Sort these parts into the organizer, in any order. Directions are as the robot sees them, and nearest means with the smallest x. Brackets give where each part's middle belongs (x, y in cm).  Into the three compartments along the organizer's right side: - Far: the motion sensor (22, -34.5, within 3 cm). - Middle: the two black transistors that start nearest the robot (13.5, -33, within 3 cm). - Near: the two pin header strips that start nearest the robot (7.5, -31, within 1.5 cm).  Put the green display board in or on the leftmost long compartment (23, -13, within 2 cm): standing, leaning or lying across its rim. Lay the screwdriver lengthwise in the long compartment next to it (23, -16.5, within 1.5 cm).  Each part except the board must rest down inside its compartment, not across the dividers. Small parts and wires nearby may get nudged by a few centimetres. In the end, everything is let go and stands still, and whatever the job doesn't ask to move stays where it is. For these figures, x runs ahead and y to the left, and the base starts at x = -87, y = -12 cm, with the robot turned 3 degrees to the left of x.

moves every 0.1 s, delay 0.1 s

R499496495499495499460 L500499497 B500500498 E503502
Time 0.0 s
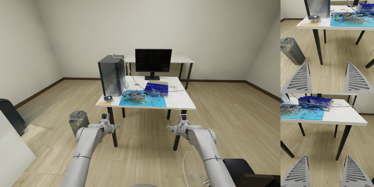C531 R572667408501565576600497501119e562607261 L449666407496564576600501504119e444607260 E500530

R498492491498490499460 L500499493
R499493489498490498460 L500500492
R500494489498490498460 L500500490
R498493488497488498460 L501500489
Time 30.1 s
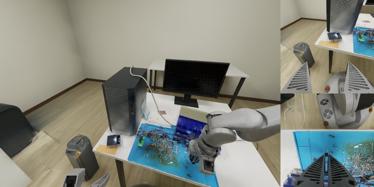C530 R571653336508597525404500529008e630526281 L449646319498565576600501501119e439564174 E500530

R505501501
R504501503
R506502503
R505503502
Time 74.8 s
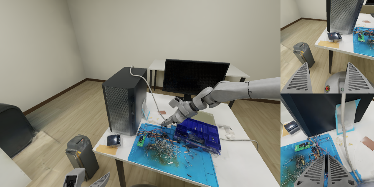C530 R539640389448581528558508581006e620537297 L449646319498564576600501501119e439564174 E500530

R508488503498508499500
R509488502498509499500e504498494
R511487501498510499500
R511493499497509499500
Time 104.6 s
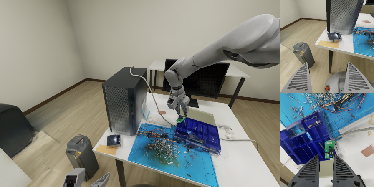C530 R575631402535593513434515574046e580514323 L449646319498564576600501501119e439564174 E500530

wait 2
R494501499501498500500
R488501497501495500500
R487501496501494500500
R493500498501495500500
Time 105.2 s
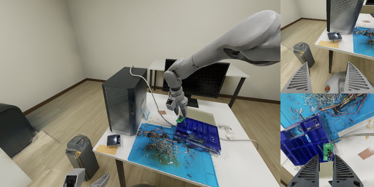C530 R571632401534593514431514571046e580512323 L449646319498564576600501501119e439564174 E500530

R493500499501495500500
R491500498501494500500
R489500497501494500500
R489500497501494500500
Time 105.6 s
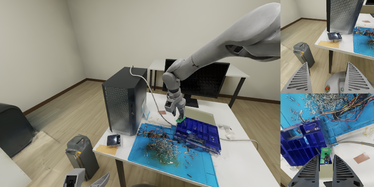C530 R566633399531593518424513564046e580509322 L449646319498564576600501501119e439564174 E500530

R488500498501494500500
R491500499501495500500
R491500499501495500500
R489501498501494500500
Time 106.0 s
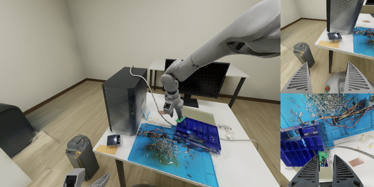C530 R561633398529593521419512558046e580507322 L449646319498564576600501501119e439564174 E500530

R487501498501493501500
R487500498501493501500
R487500497501494500500
R487501496501494500500
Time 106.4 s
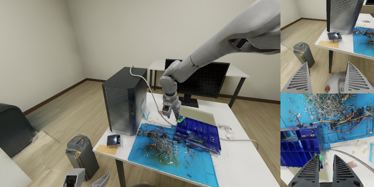C530 R556634397526594524415511551046e579505321 L449646319498564576600501501119e439564174 E500530

R486501497501493501500
R486500498501494501500
R486501497501494500500
R485501497501493500500
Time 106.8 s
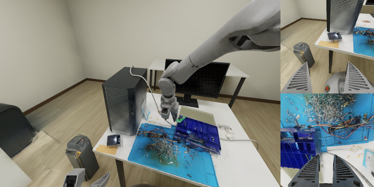C530 R550635394523594527410510543046e579504321 L449646319498564576600501501119e439564174 E500530

R485501498501493501500e501501500
R485501498501494501500e502501500
R491502497500496501500
R491502497501496501500
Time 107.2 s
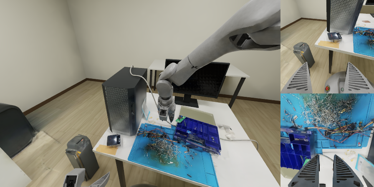C530 R545635393520594529407508536046e578503321 L449646319498564576600501501119e439564174 E500530

R487503496501494501500
R486502498501494500500
R485502498501494500500
R485503497501493501500
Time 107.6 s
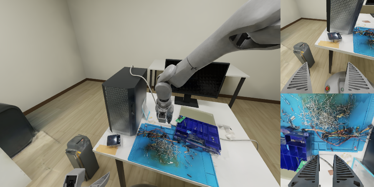C530 R540637391516594531404507528046e577503321 L449646319498564576600501501119e439564174 E500530

R485503496501493501500
R491501498501496500500
R490501499501495500500
R487502499501494501500
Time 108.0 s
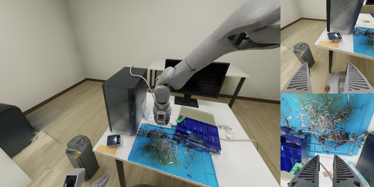C530 R536638390513594533402506521046e576502321 L449646319498564576600501501119e439564174 E500530

R485503497501493501500
R485504496500493501500
R485504496500493501500
R486504496501493501500
